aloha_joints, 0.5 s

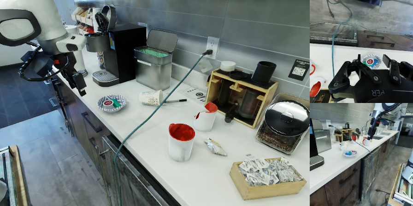R joints 5 -37 0 -157 6 133 -7, 388 54 188, 16 9 -98, -15 99 7, 68. Camera 247 -599 512, 53 66 -54, 78 -62 1
[0.093, -0.637, 0.005, -2.743, 0.103, 2.314, -0.116, 0.77]

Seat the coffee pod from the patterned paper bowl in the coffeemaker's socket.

[0.129, -0.421, 0.065, -2.752, 0.117, 2.697, -0.100, 0.77]
